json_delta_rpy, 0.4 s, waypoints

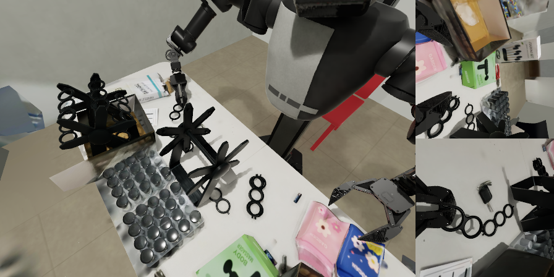R 213 -467 50, 32 55 -77, 86 -51 -1, 5. L 273 337 229, 79 -21 -57, -28 -96 -3, 92. Camera 612 163 786, -39 -42 -82, -73 68 0

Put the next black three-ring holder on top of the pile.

{"right": {"position": {"x": -51.5, "y": 140.5, "z": 16.5}, "rotation": {"roll": -1.5, "pitch": -4.0, "yaw": 7.0}, "grip": 0.00}}
